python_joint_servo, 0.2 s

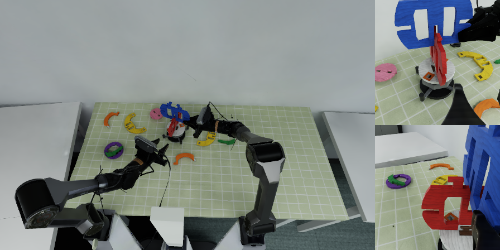R joints 12 116 -67 -80 -58 46, 419 -28 154, 32 91 -26, 94 -33 0, 8. L joints -49 76 -25 -33 -33 24, 285 70 175, 81 -48 -33, -52 -86 -1, 39. Camera -128 -32 944, 55 0 -83, 3 -100 2
right.servo_j([0.207, 2.022, -1.170, -1.389, -1.018, 0.809])
right.gripper.move(0.008)
left.servo_j([-0.857, 1.328, -0.430, -0.572, -0.574, 0.412])
left.gripper.move(0.039)

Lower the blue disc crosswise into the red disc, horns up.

right.servo_j([0.212, 2.040, -1.152, -1.351, -1.020, 0.765])
right.gripper.move(0.000)
left.gripper.move(0.038)
